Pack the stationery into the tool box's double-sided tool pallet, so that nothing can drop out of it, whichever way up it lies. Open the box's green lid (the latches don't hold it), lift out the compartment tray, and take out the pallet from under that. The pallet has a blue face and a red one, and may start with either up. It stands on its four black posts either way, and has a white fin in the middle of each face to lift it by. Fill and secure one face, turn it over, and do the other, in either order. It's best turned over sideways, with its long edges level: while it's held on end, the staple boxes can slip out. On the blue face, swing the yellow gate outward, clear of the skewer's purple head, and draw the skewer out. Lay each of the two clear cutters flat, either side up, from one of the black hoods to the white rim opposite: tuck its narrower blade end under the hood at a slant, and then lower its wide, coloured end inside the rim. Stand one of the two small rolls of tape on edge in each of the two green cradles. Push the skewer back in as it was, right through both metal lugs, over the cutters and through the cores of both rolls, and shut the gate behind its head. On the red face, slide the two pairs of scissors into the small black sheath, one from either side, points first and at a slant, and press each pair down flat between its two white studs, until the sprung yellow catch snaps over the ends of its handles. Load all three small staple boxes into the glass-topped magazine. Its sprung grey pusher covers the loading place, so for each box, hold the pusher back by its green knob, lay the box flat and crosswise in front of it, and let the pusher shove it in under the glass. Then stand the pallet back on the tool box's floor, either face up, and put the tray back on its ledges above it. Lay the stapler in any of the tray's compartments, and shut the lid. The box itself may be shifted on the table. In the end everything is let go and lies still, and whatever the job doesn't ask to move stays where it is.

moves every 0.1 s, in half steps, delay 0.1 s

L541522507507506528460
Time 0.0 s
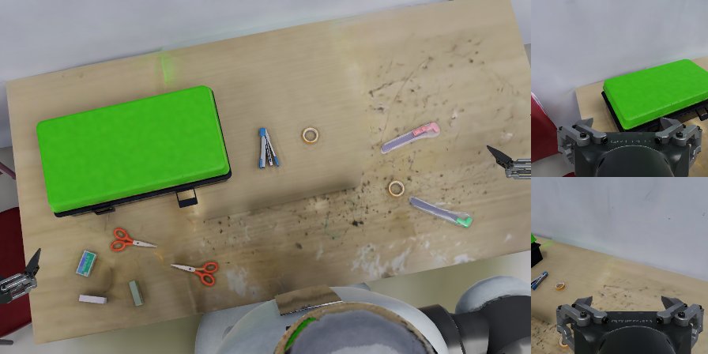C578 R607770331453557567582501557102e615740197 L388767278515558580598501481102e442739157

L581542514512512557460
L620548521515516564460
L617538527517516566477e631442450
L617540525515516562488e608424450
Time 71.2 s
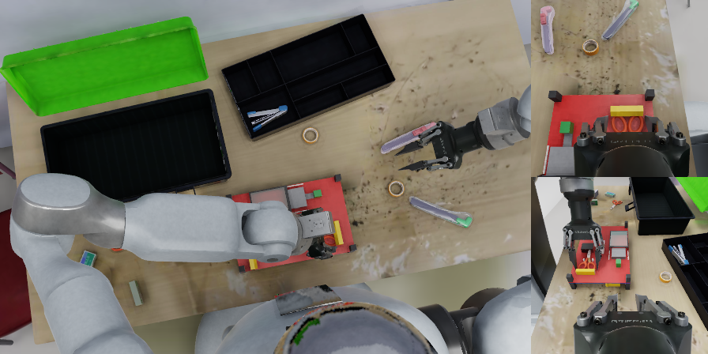C578 R563794318431571487481499598027e650679274 L534822285547588509516501401058e416720281

L484462499502500500500
L476420498
L446434484509498494500
L417470475517498487500e411444452
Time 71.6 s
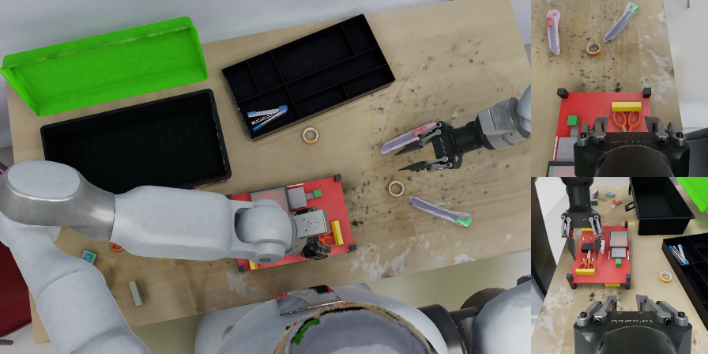C578 R563794318431571487481499598028e650679274 L530813285548587511517504402058e412711282

L388506456512496488500e402446432
L395502461514496488500
L391506460511494494500
L393504461509494496500
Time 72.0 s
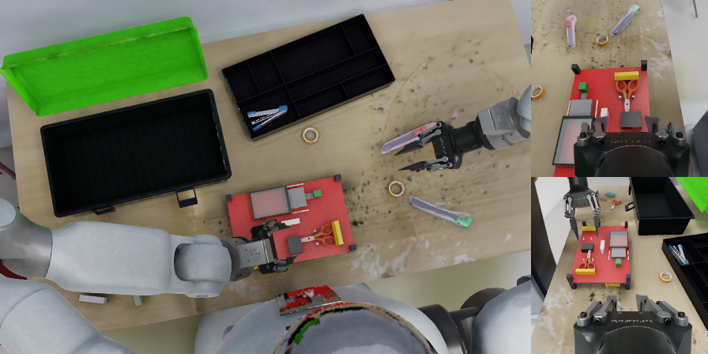C578 R563794318431571487481499598028e650679274 L512812280555581522520513403058e396703270

L394504467510494500500
L393506465508494501500e437466377
L394504467508494503500e445466366
L390508466508492503500
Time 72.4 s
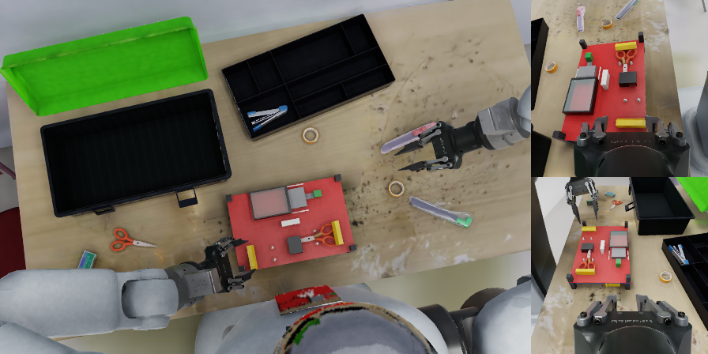C578 R563794318431571487481499598028e650679274 L488813273554578531523521405058e381693246

L394506467501494506500
L388508468492494511500
L390504476492492513500
L389504474494492513500e502470362
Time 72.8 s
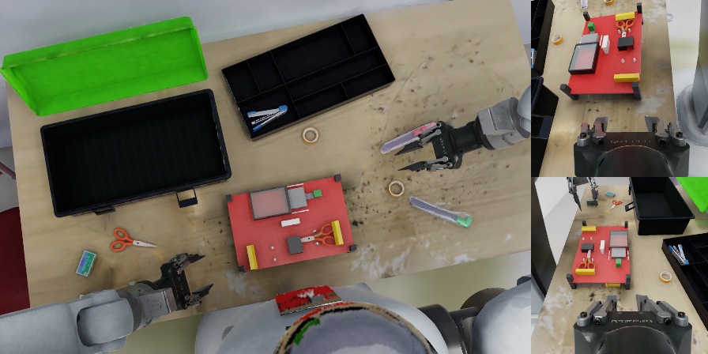C578 R563794318431571487481499598028e650679275 L467814265549581532525521406058e375684221

R460512487500502498500 L391506472490494508500e511476368
R417526473501502496500 L389506474487492504500
R390530454499496496500 L384508477486494501500
R393532452497496495500 L383510473482494499500
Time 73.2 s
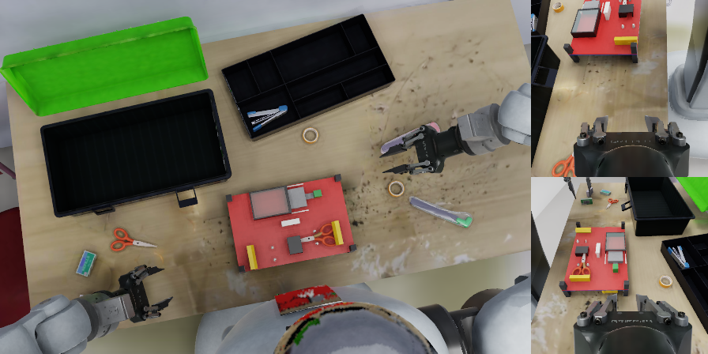C578 R553798316432573490483498599028e648679279 L446814259545585526528514405058e377679198

R406528457e470526552 L391508483484494497500
R417522463498498498500e475532540 L403508485488494498500
R441516475 L429506489492496501500
R455508480 L448504493494496501500
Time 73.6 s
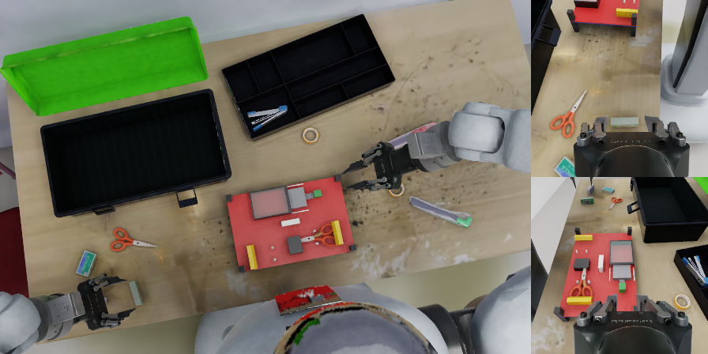C578 R537803310434575489483499598028e643683289 L430815254547586518530504405058e379678190

R481506491 L476500500
R491502494 L487502502
L497500504
hold
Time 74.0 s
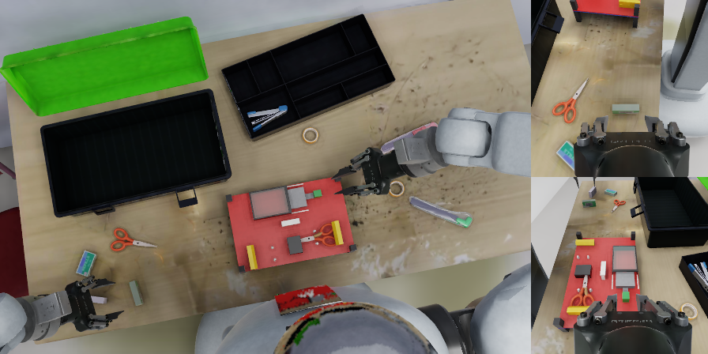C578 R532804308434574488482499598028e640684292 L424816253547587517532501405058e379678191

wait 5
L502532500500500500477
L508564501500500500477
L510564492498500500484
L504548489
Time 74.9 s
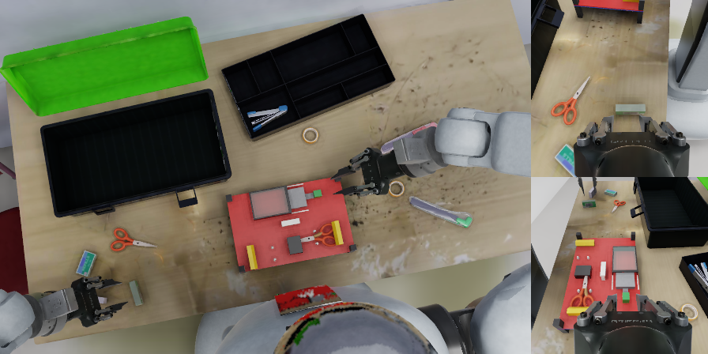C578 R532804308434574488482499598028e640684292 L425823255547586518532502405038e377679199

L507520493
L514502499
L518494501
L520492504
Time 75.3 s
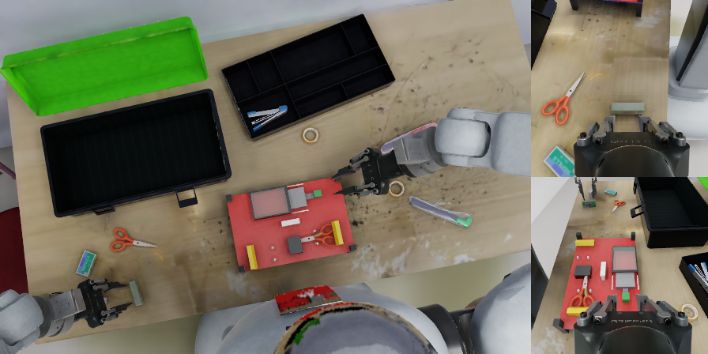C578 R532804308434574488482499598028e640684292 L427827254547587517532501405036e375681205

L519490505
L519490507
L508474503
L496456497
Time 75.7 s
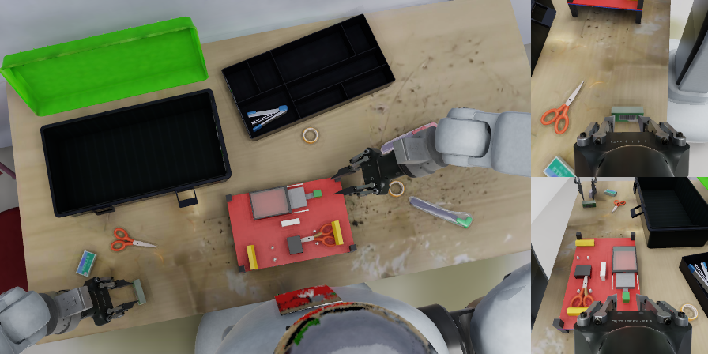C578 R532804308434574488482499598028e640684292 L430825255547587517532501405036e376681203

L492462497
L498474500
L500486500
L500494500
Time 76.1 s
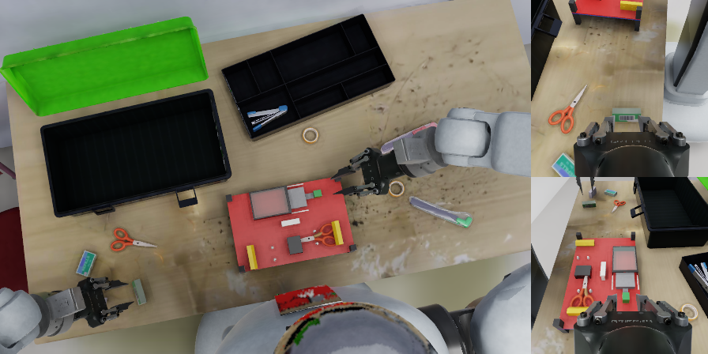C578 R532804308434574488482499598028e640684292 L428818255547587517532501405036e377679195

hold
hold
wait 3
R490526498 L519522505500500500529
R484548499 L537538511500500500529
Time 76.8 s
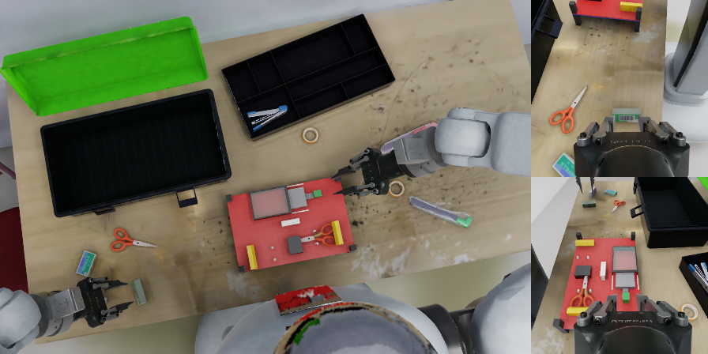C578 R532804308434574488482499598028e640684292 L429818255547587517532501405036e378679194

R483554493 L542542505498502500521
R492534497500498498500 L521526498498500502506
R492526497 L507520495
R492526501 L503520494
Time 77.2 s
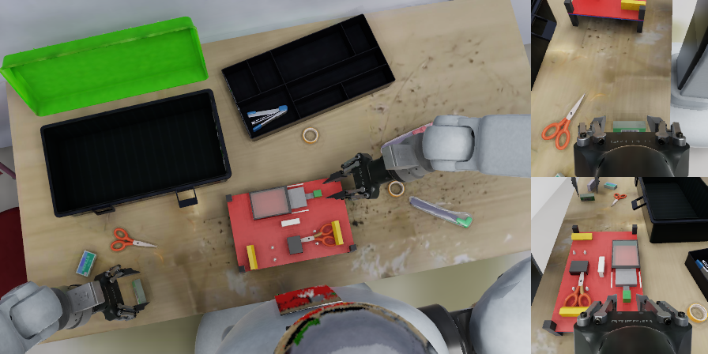C578 R528812307435575488482500598028e635689298 L435824258546587518532502405064e375681207

R492526497e491524506 L503518494
R494522499e496522501 L499518494
R494518499 L499518494
R496514499 L499518496
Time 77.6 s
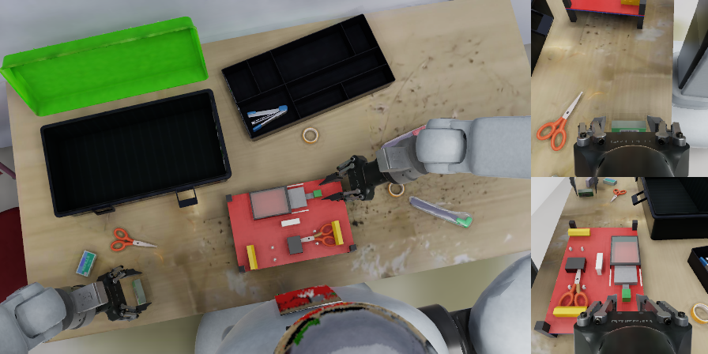C578 R527817307435575488481499598028e633693300 L435827258546587518532502405064e375683211

R498508500 L501512496
R498508500 L501506496
R496508499 L501504494
R496510499 L501502496
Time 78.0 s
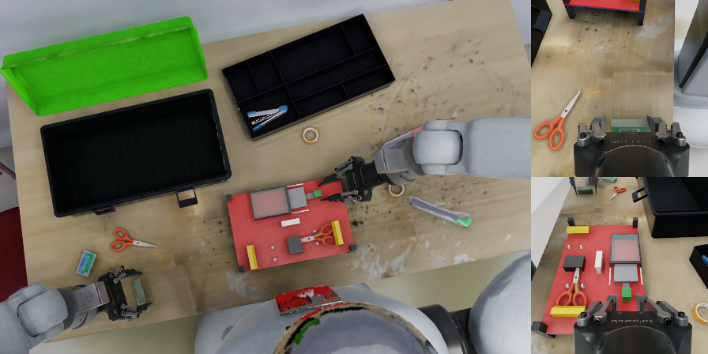C578 R526819307435575488481499598028e632694301 L435829258546587518532502405064e375684213

R496510499 L501502496
R498508500 L501502496
L501502496
L501502496
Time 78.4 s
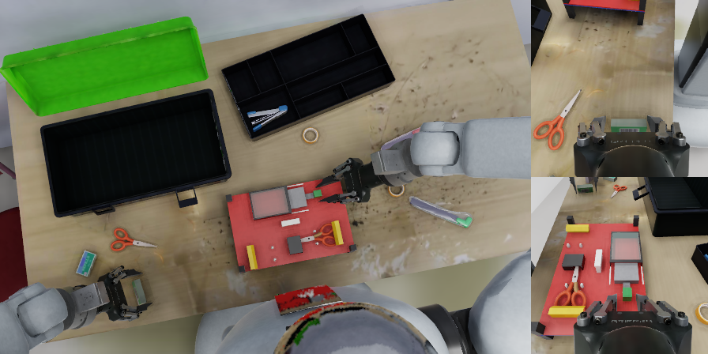C578 R525821307435575488481499598028e631695301 L435829258546587518532502405064e375684214

hold
hold
hold
L500500500498500500460
L500500500498500500460
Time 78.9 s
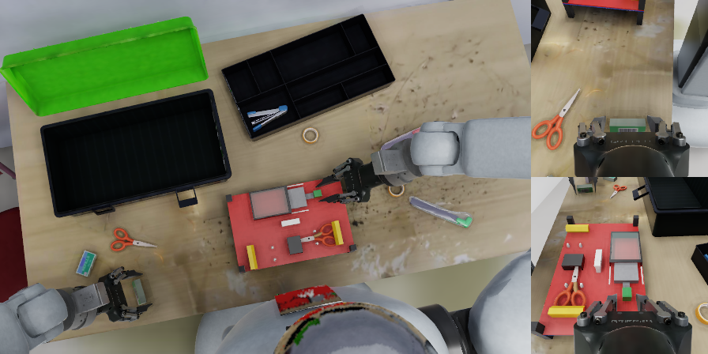C578 R525821307435575488481499598028e631695302 L435830257546587517532501405059e375684214

L500500500500500500460
L500500502502500500460
L500500502500500500460
L500500500500500500460
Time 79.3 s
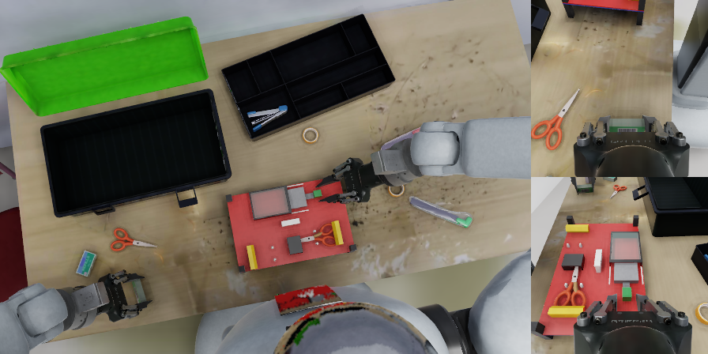C578 R525821307435575488481499598028e631695302 L435830257547587517533501405050e375684214

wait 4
L500498500496502513490
L500498500491500527490
L504498503488500532490
L509498504488502530490
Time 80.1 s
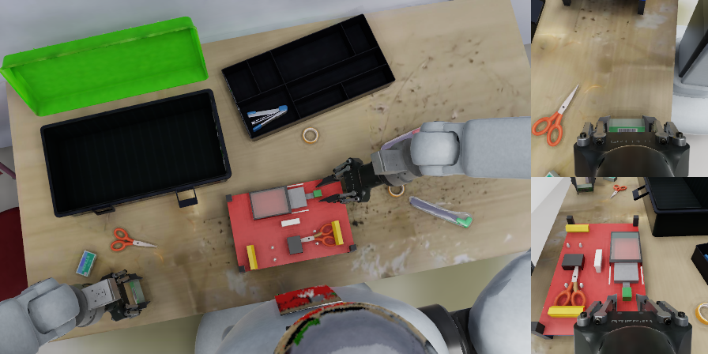C578 R525821307435575488481499598028e631695302 L434830257534593513533501406050e375684216

L511498506488502530490
L509498504488500530490
L509498504495502517490
L510498502
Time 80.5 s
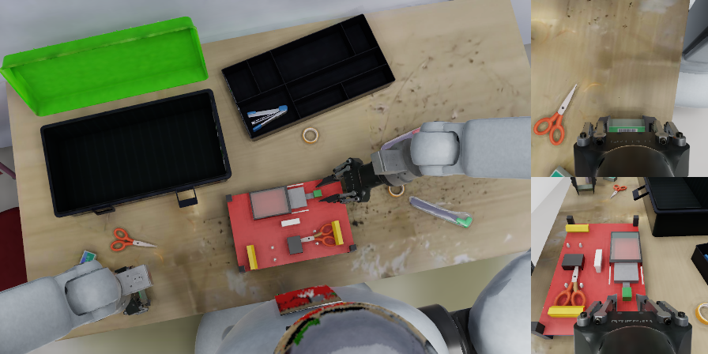C578 R525821307435575488481499598028e631695302 L435831257514599505533500406050e375687226

hold
hold
L500500500500500500516
L500498500500500500516
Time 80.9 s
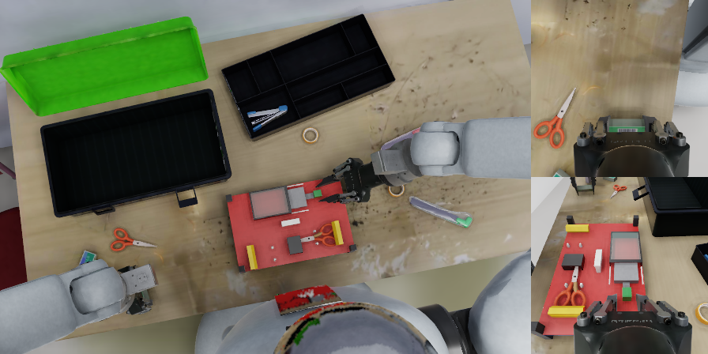C578 R525821307435575488481499598028e631695302 L436830257513599505532501405051e375688228

L500498500500500500514
L500498500500500500505
L498496502504500487500
L494492499509500473500e494472434
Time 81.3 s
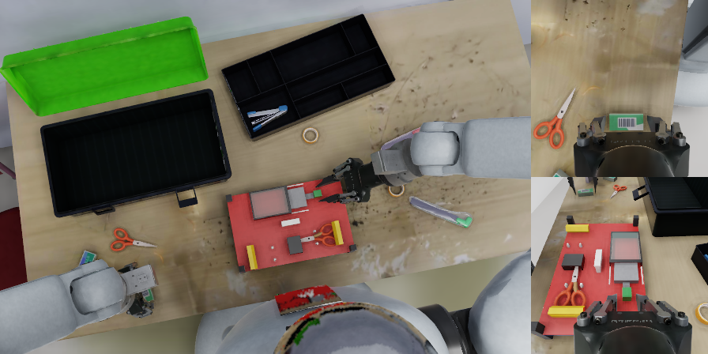C578 R525821307435575488481499598028e631695302 L437830258515599506531501405065e375687227

L483496495512498470500
L484496497512498470500
L486502498510498469500
L488508500512498470500
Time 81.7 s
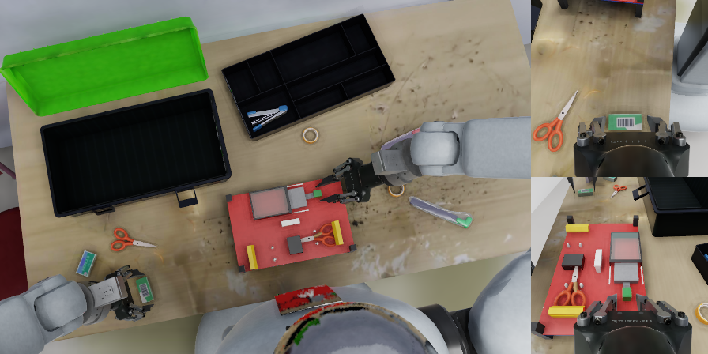C578 R525821307435575488481499598028e631695302 L436828257538592514531501405065e375683215

L486510498505498485500
L485510493
hold
hold
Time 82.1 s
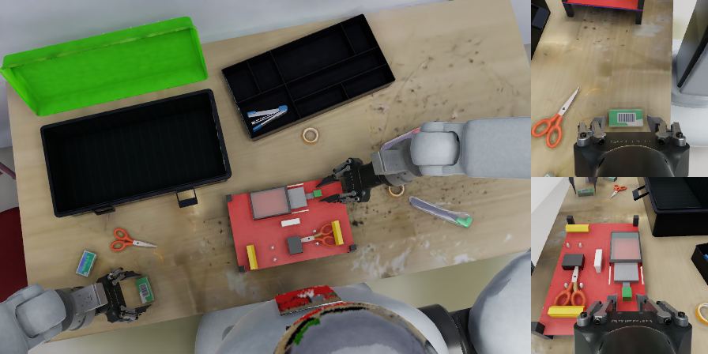C578 R525821307435575488481499598028e631695302 L435829257546587517532501405065e375683214

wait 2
R500500500500500500472 L498500502500500500460
R500500500500500500472 L498500502500500500460
R500500500500500500482 L500500500500500500460
R500500500500500500488 L500498500500500498460
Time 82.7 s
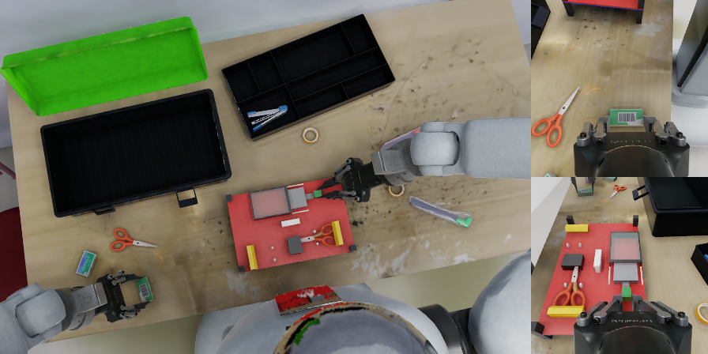C578 R525821307435575488481499598014e631695302 L434830257546587517532501405051e375683214

R500500500500500500488 L500498502500500498460
R500500500500500500488 L500500502500500500460
hold
hold
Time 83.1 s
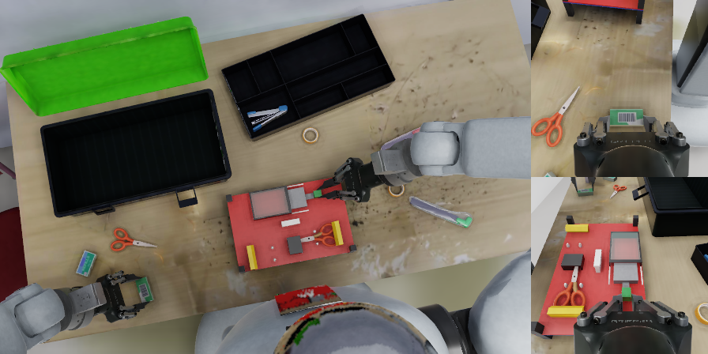C578 R525821307435575488481499598014e631695302 L434830257547587517532501405051e375683211

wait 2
L502452502
L504404503
L537400529520500502490
L574418550538504503490
L602442553544506504490
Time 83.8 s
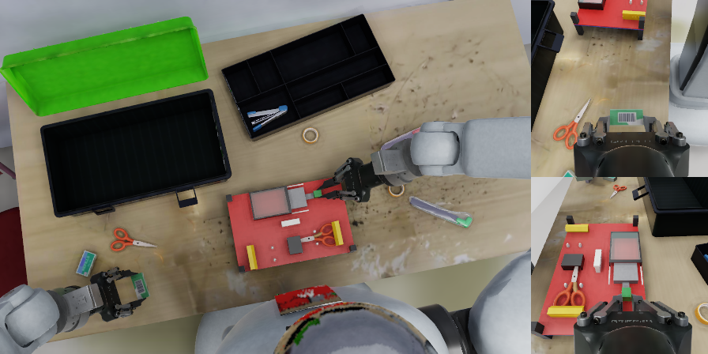C578 R525821307435575488481499598014e631695302 L437815260544587524531510406051e377679196

R500502500 L606462554546504504490e487502550
L614478547536508494490e478518600
R502504500 L612486546526510488490
R502504500 L604494555523510484490
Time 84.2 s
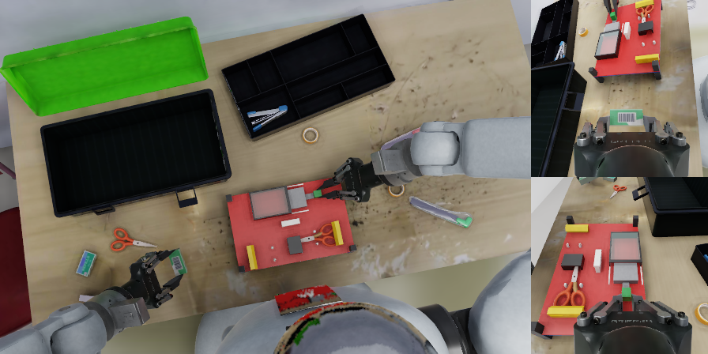C578 R525821307435575488481499598014e631695302 L457808272545576546528537412051e376681205

R502506500 L600498552522510482490
R514506502 L594502551504508487490
R528506503 L594500551489508492490
R537504507 L601488563485508493490
